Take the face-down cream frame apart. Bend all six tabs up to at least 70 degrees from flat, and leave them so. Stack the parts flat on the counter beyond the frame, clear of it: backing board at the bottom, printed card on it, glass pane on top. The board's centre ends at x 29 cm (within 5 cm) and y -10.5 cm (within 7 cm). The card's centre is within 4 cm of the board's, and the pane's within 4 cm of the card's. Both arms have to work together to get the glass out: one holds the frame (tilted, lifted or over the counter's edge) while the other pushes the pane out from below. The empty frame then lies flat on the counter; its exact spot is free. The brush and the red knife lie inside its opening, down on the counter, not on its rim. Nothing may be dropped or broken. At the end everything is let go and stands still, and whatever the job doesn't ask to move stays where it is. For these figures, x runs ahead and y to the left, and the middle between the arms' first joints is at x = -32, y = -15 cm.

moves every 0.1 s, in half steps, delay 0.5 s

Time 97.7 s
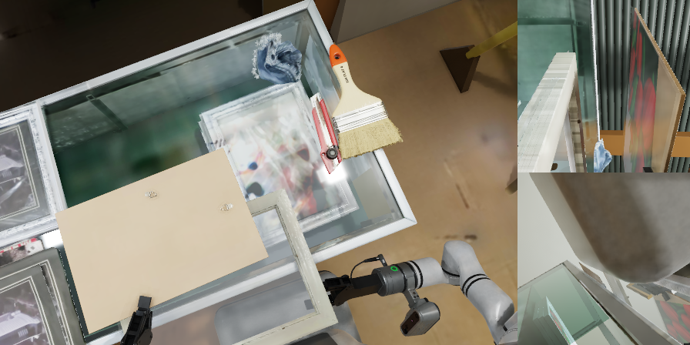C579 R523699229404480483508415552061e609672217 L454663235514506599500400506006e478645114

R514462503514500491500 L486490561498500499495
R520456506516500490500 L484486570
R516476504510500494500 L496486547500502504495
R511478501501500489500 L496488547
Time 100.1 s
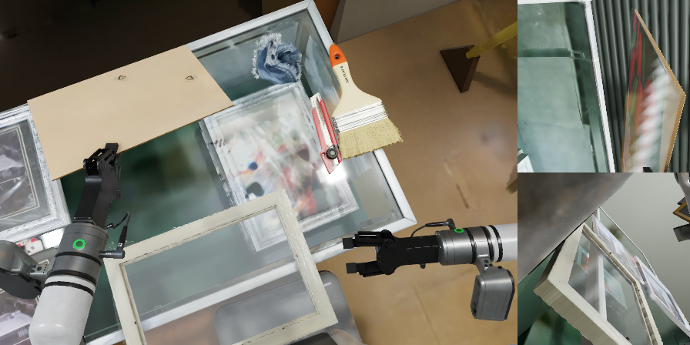C579 R534671251403522493479427565061e636633213 L441649291500546589495411546006e412589177

R489488560490516497500 L528436512479492496495
R489490555492514498500 L528440512483494498495
R494494533496508498500e496508512 L524458510492496498495
R497498528496508500500e497510505 L519468507492496498495
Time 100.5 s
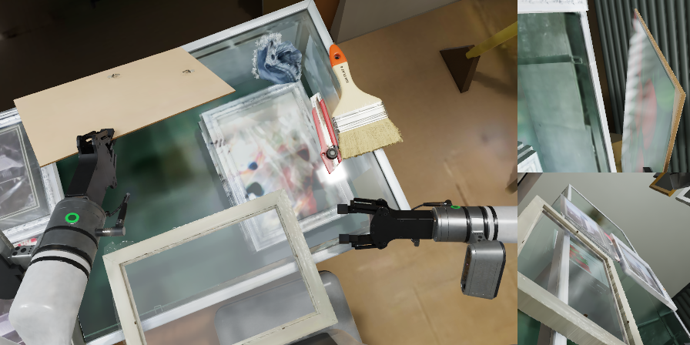C579 R531668263403523503486432572061e635633217 L445635293494559581494419559006e421576181

R497500528496508500500 L514466507491498500495
R497500528494508499500 L515464510494498499495
R499500524496506498500 L516470508495498497495
R499500520496506498500 L514476507496498498495
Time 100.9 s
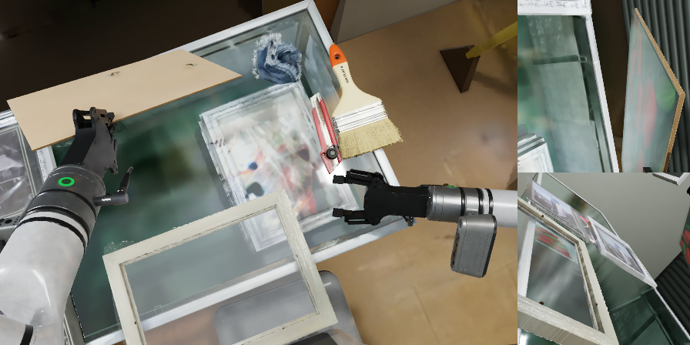C579 R529666274404525511493437578061e635632221 L448625294491570571489428569006e427574190

R500500518496506500500 L512478506496498498495
R499498515 L511478506496500500495
R498498517498504499500 L508478506496498498495
R498500517496506498500 L510480507498498499495
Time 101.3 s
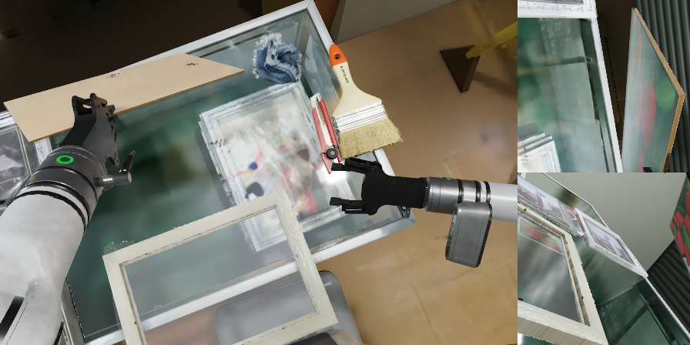C579 R528666279405526515497440580061e635633223 L450620295489575565487434574006e432573197

R498500508 L506488505
L504492505
L500492504
L500492504
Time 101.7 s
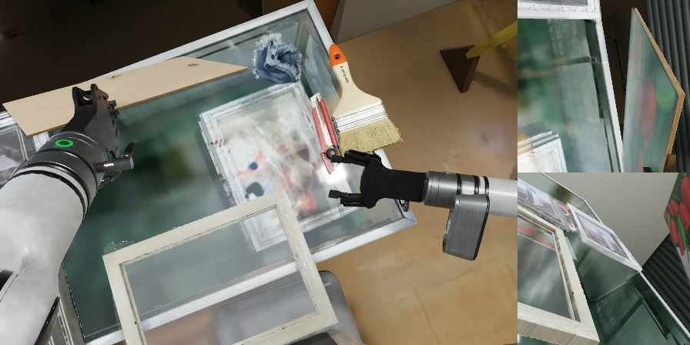C579 R528665283405526518499442581061e635632224 L451617295488578561486437577006e436572201

L500492504
L500492504
L500492504
L500492504
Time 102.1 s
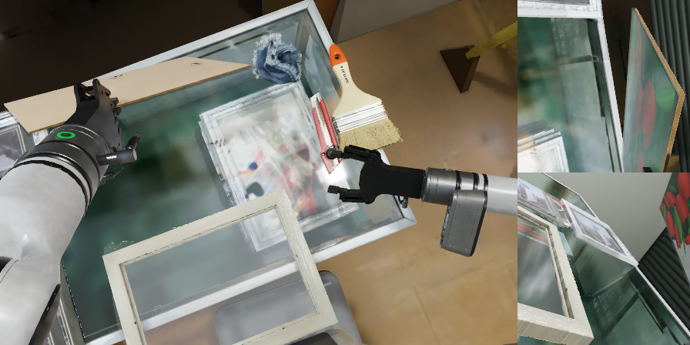C579 R528665284406527519500443582061e635631225 L452616295488579560485439578006e438572203

R498500530494510499491 L500492504500518513495
R495500561488518498491 L501492503497538528495
R496498555492516498494 L499498502495530522495
R496498555492516498500 L496502500493538530495
R495500565488520498500 L499500502492558545495
R496498555492516498500 L499500502494544533495
R499498554490518497500 L497504501491548538495
R501500564486522497500 L497502501489570555495
R503496567487524495500 L500500500489578560495
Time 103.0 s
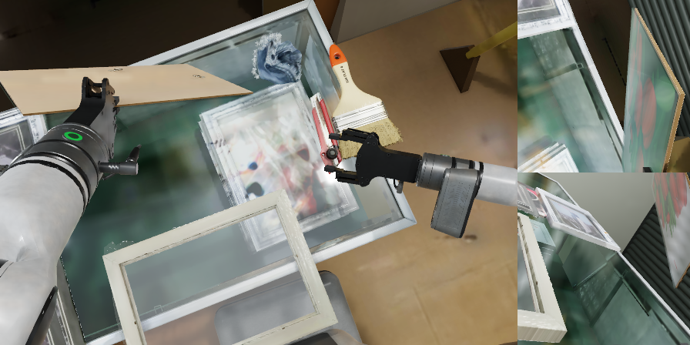C579 R527666294409530527509450586053e634629230 L453615295489579561515441579006e438572203

R505496564487526495500 L498502499487576559495
R507496560487526495500 L496504500487576559495
R506494557487524495500 L499502502488576557495
R506492557487524495500 L497502501490576558495
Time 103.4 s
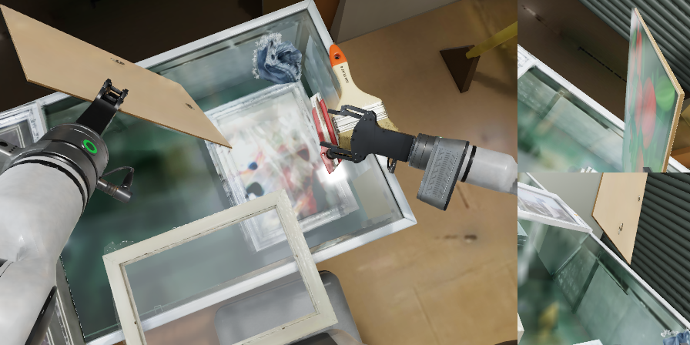C579 R527666306414534537521458588053e633624236 L453615295489579561564459565006e438573204

R506490557487524495500 L497502501489576560495
R508488549488524496500 L497502501487576559495
R507484542488524496500 L499502502487576559495
R508488531487524495500 L499502502488574557495
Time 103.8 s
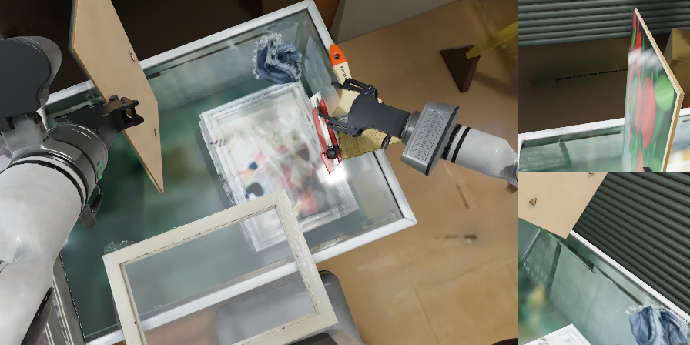C579 R528667319423542548538469587053e629614244 L453615295489579560599503514006e437574205

R505482530488524496500 L497502501488572557495
R501480523489524499500 L497500501491562547495
R501478521489522499500 L500500500493552539495
R497482514489520499500 L502528513504518527495
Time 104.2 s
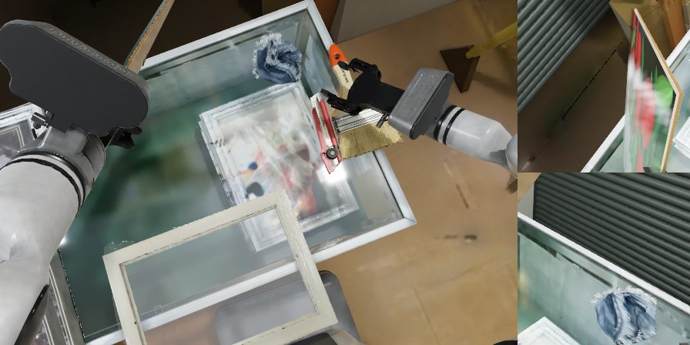C579 R531668329434551556554479582053e621601250 L452615295489579560578545456006e437576207

R494480512491518500500 L508556524513488518495
R503496504486520502500 L511560522511488517495
R508504497483522502500 L515558524511488517495
R508502497484522501500 L515560528514486516495
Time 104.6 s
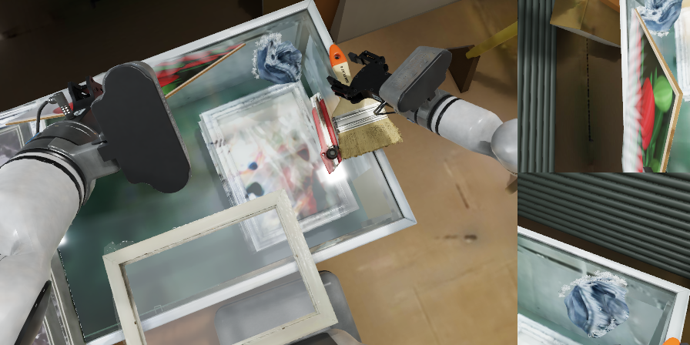C579 R535669334448560561569487572053e611588253 L452615295488579560523561424006e437577208

R505502498489516499500 L517556524511490517495
R505502494488516501500 L521556525511490517495
R508504489488518498500 L519558528515486519495
R507502490489516499500e504514509 L520558522511488517495
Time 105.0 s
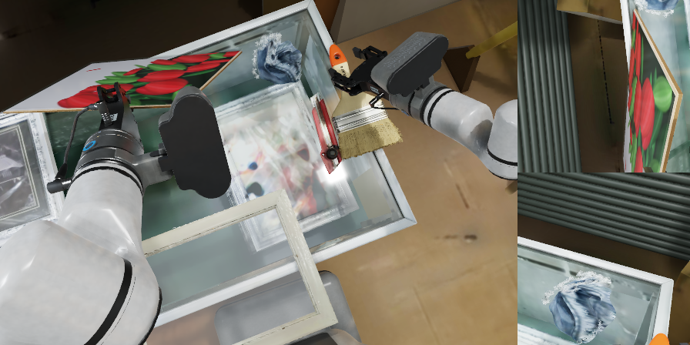C579 R536667335457565563577491563053e606583254 L453625299475572565519569430006e437579211

R504504488489516499500e507520513 L522558523511490517495
R521518486486522497500 L517558527515486519495
R516514486488518496500 L516556522511486517495
R505504487489514499500 L520558522511486517495
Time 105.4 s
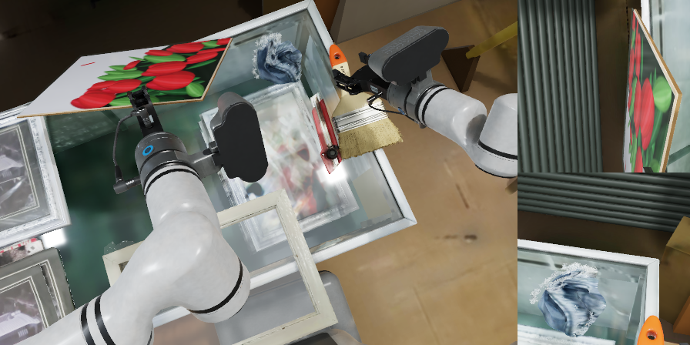C579 R539668334466571561585496552053e604581254 L455636304460562567519578440006e444584219

R506504485488518498500e494514515 L517558524515484519495
R506504488489516499500e498518517 L517554520513486518495
R506510492494508499500 L516556513513490514495
R507508499 L511548510514490512495
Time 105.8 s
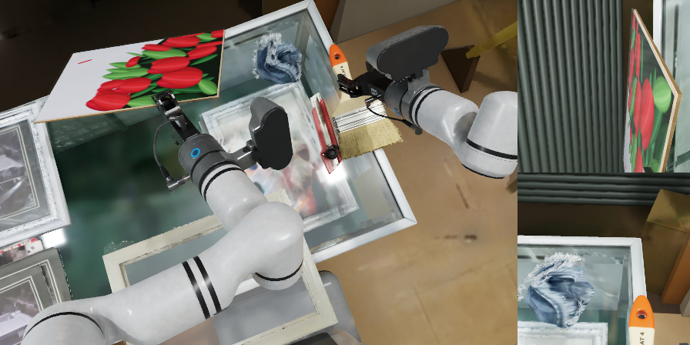C579 R541669331475577559591498541053e603583256 L457648309446550568516585450006e458593229

L506540505509492509495e536574501
L501530498508496506495e513560500
L493528492508498506495
L491518491504498505495
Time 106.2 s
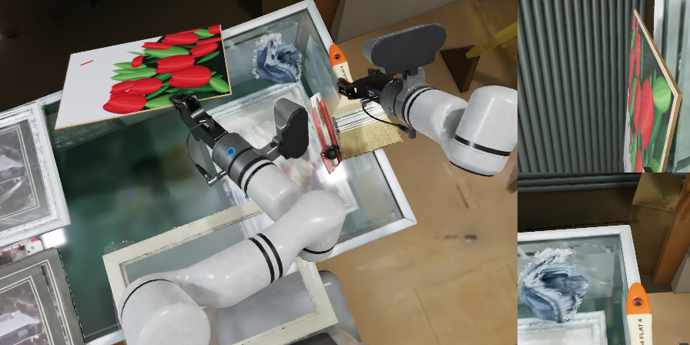C579 R542669329482581556595500531053e602585258 L461660314435538566512591460006e473607234

L495510497504498505495
L492506498507498504495
L494512495505498503495e496532498
Re505508503 L495506497e494526499
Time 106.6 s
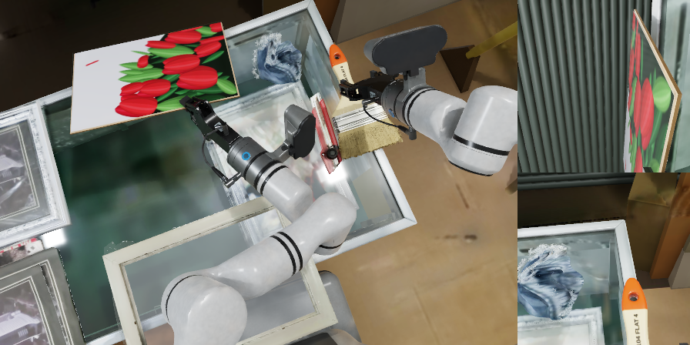C579 R543670329482581555595500530053e602585258 L463667315431530566510594468006e480619235

Re505510503 L491506495504498505495
R504504497 L491508495505498503495
R504502497 L494510495505498503495
L493508496504498505495
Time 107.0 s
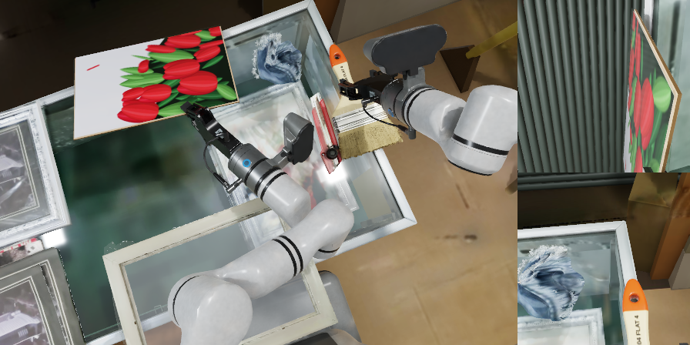C579 R543670329482581555595500530053e602585258 L463671315431527567509595470006e481623234

L495502497
L495498497
L495498497
L495498497
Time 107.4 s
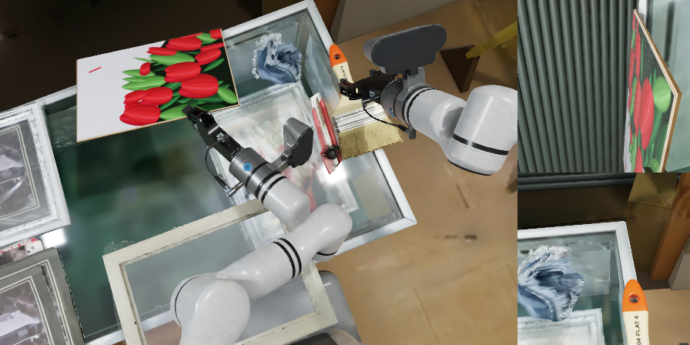C579 R543670329482581556595500530053e603586259 L463674314430525567509596473006e481628234

L494496499
L494496499
L495498497
L495498497
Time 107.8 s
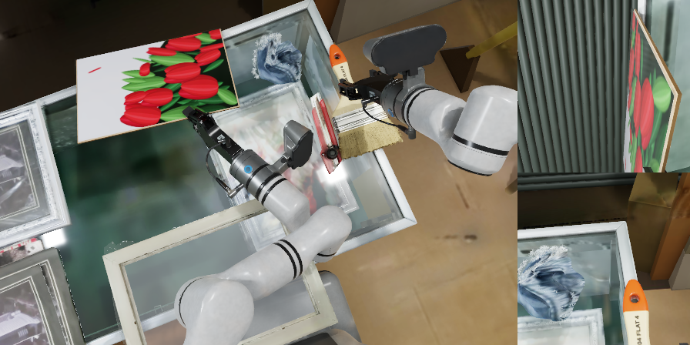C579 R543670329482581556595500530053e603586259 L463674314430524567507596474006e482629234

L495496497
L494496499
L495498497
L495498497
L495496497
L495496497
L495496497
L495496497
L495496497
L494498499
L496498500
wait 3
R498514508 L497502501497500492540
R493526517 L496506503492498485540
R493534519 L494510503490498481540
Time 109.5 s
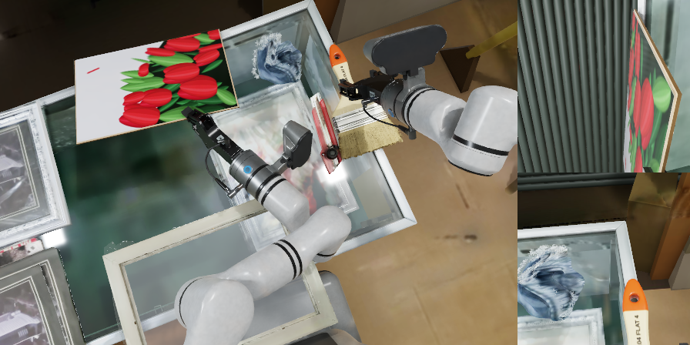C579 R543670329482581556595500530053e602586259 L462674314430523567507596474006e481629234

R491534518 L495512504491498479527
R493536519 L496514503491498479514
R493536519 L496512503491498479506
R493534517 L496514503488498480500
R493532517 L496512503489498478500
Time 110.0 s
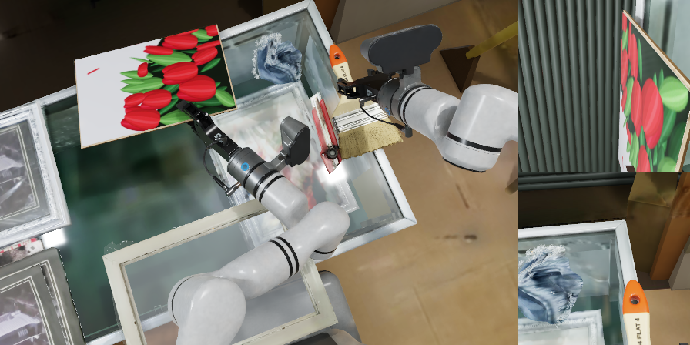C579 R542673331482581556595500530053e602588261 L462675314431529566513595471041e479627234

R495524513 L498512504491496479500
R495516509e499524511 L498512504491496479500
R495512509e502522510 L499512502491498479500
R501516507 L496512503491498479500
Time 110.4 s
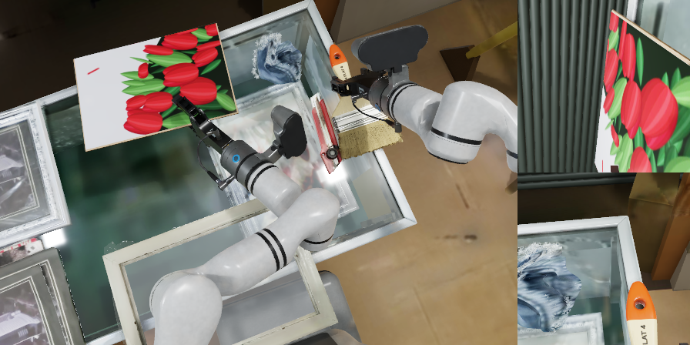C579 R541679334482581556595500530053e599592264 L461677315435543563525590465061e474623235

R503510504 L505508494494498486500
R499504502 L515504488498498495500
L524504483
L530504482
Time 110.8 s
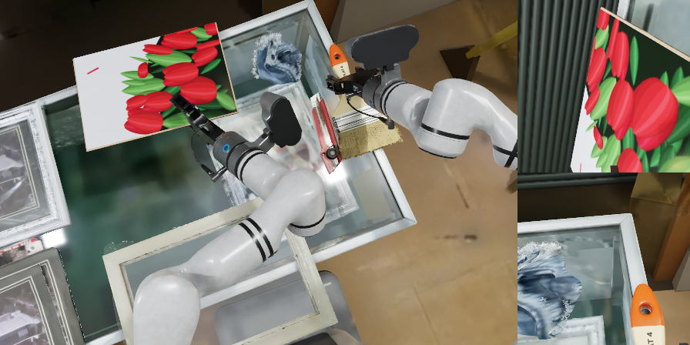C579 R539683337482581556595501530053e598596267 L461679315440556558538583459062e470620236

L531504480
L529502479497504496500
L528478472491510491500
L524452467484512487500
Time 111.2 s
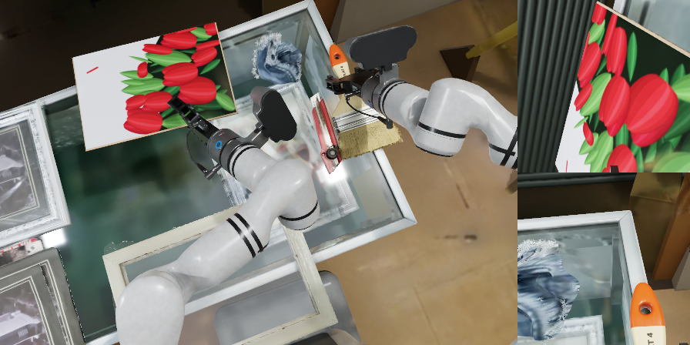C579 R539684337482581555595500530053e598597268 L461680314443561555544579457062e468618236

L510456480489508490500
L510470464488510489500
L514478439479516484500
L505482455484510487500
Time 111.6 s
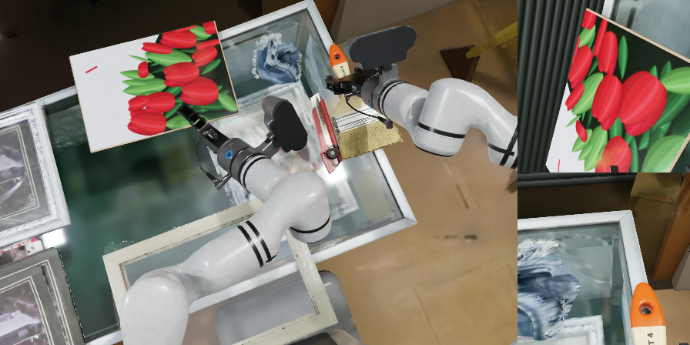C579 R539685337482581555595500530053e598597268 L465679309445563555543578455062e468617236

L500494453486508488500
L507508434481514485500
L503506443482512486500
L501504442482512486500
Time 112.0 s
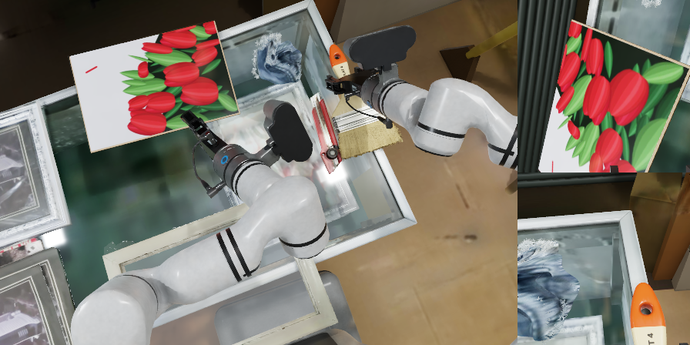C579 R539685338482581555595500530053e598598268 L468671302454572552544569443062e461610235

L505506430479514484500
L502506440483512489500
L501506442483512489500
L506506437481514485500
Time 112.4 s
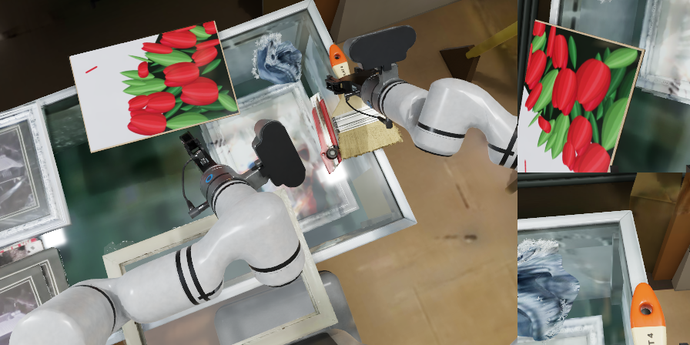C579 R539685338482581555595500530053e598598268 L469670291464581546544558432062e451606232

L503506443482510486500
L502504465490504493500
L504504471492506494500
L508502468491508491500e479488484
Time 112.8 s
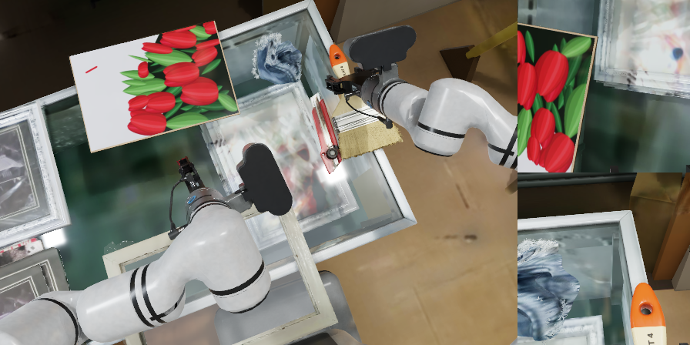C579 R539685338482581555595500530053e598598268 L469671279475589538542545421062e442605229

L505504469490506493500e480486483
L503500477494504495500
L506502480494504495500
L507502481494504495500
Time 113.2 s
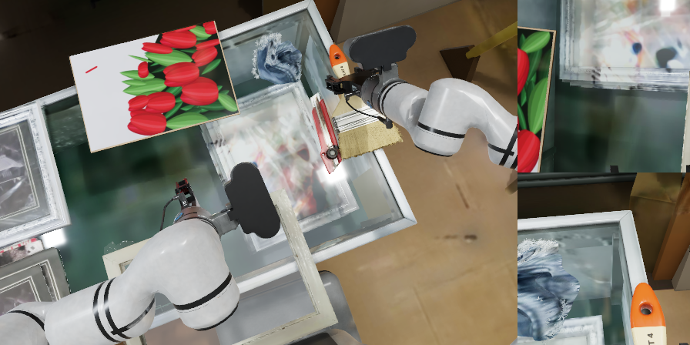C579 R539685338482581555595500530053e598598268 L469671270483594530539535415062e437605226

L506502480496504495500
L506502480496504495500
L506502480494504495500
L506502488496502495500
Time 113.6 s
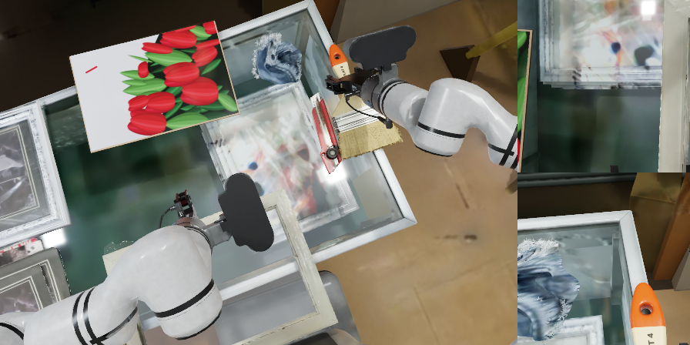C579 R539685338482581555595500530053e598598268 L469672264487596526537529412062e433604223

L505502494
L506500497
L506500497
L506500497
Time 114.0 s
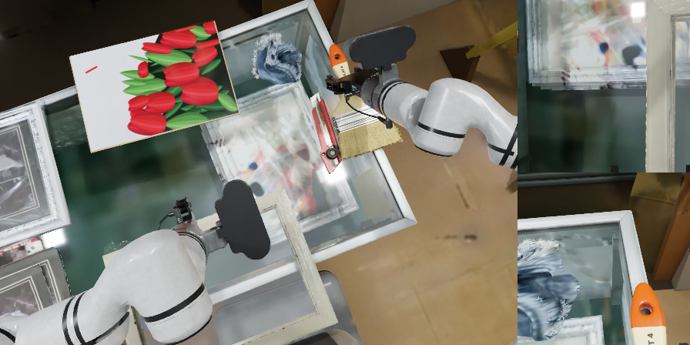C579 R539685338482581555595500530053e598598268 L469672261489597523535526410062e432604222

L506500497
L506500497
L505500498
L503502499
L503500499
hold
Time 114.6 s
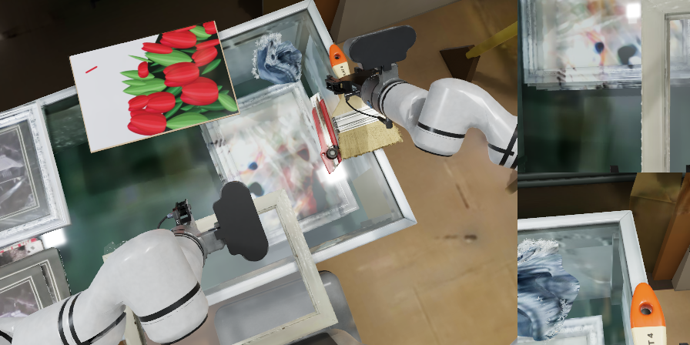C579 R539685338482581555595500530053e598598268 L469672260490597522535524409062e431604222

hold
R500500500500500500460 L501522498
R500500500500500500460 L501544498
R500500500500500500461 L499556497
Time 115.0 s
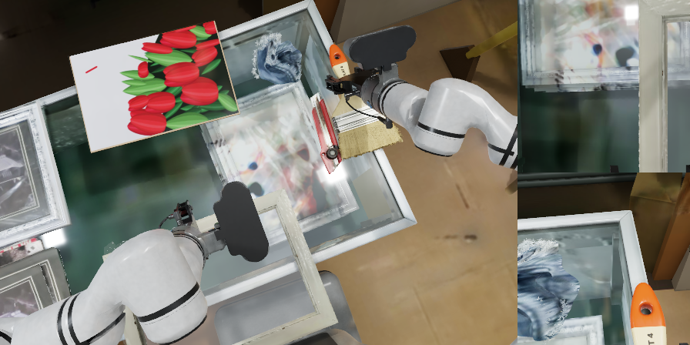C579 R539685338482581555595500530053e598598268 L470672260491597522535524409062e431604222

R500500500500500500471 L501552498
R500500500500500500471 L494532515
R500500500500500500471 L489514530
L484504544
L484504544
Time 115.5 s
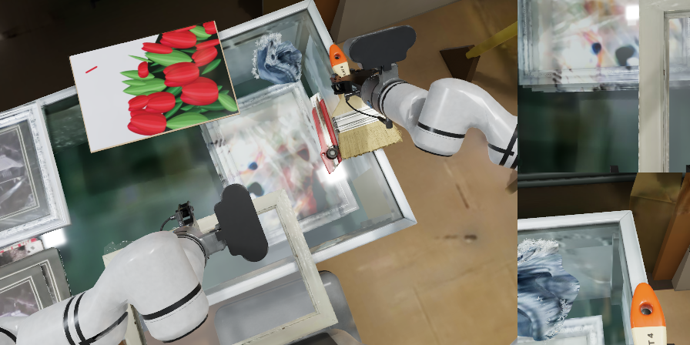C579 R539685338482581555595500530030e598598268 L470677260491597522535524410062e430607222

R500486500 L481502553
R500472500 L479502561
R499444497 L479500561
R496428491 L482500556
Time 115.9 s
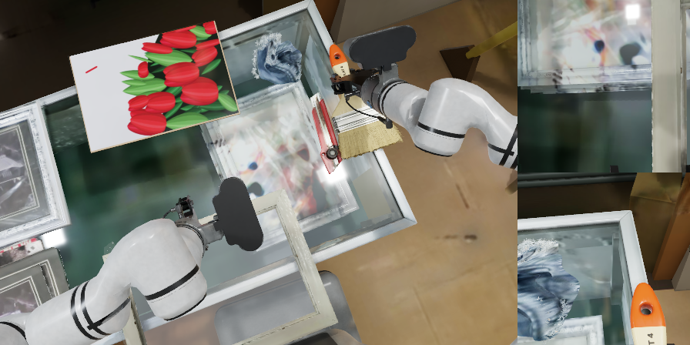C579 R539685338482581555595500530030e598597268 L468682265491597522534524409062e430611223

R495438493 L488500541
R496444491 L489502539
R497446489 L489502539
R495444493 L490500537
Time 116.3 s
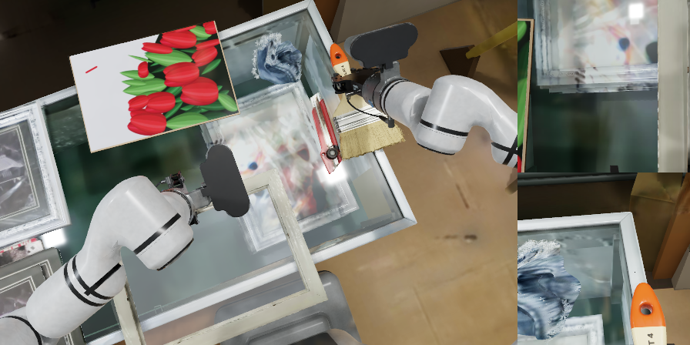C579 R540682337483582555595500530030e598596267 L463683276491597522534524409062e432611224

R498460495 L495500527
R501478498 L494500524
R500492500 L495500522
R499496502 L494500520
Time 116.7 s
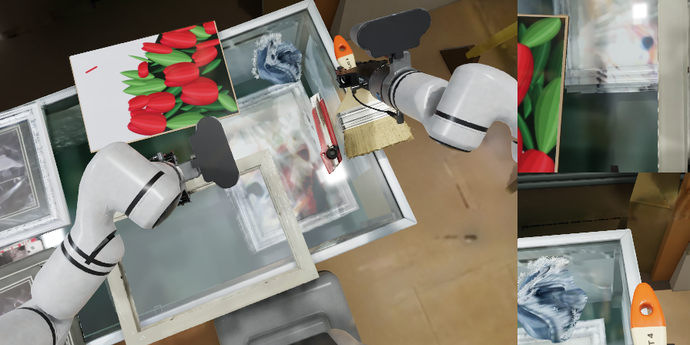C579 R539670335483582555595500530030e599590264 L460683285491597522535523409062e435611226

R497496501 L498500517
R498496499 L496502516
R498496499 L496502516
L497500514
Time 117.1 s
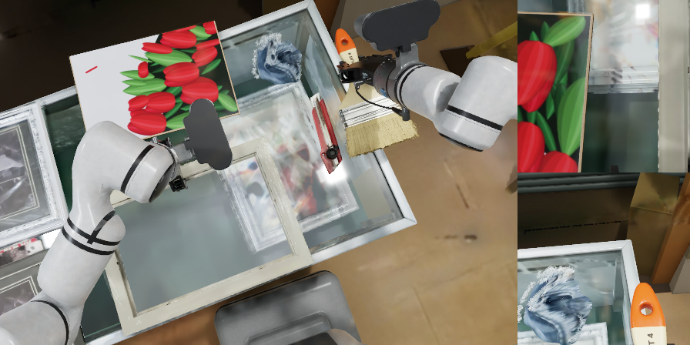C579 R539664334483582555595500530030e599588262 L458683290491597522535523409062e439611228

L499500515
L500500509
hold
hold
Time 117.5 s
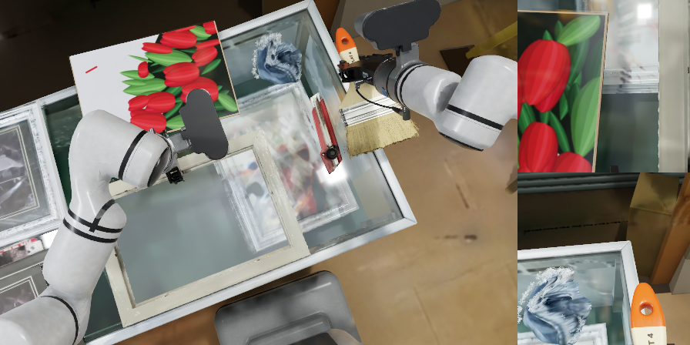C579 R539664334483581555595500530030e599588262 L456683294491597522535523409062e441611229

hold
hold
hold
hold
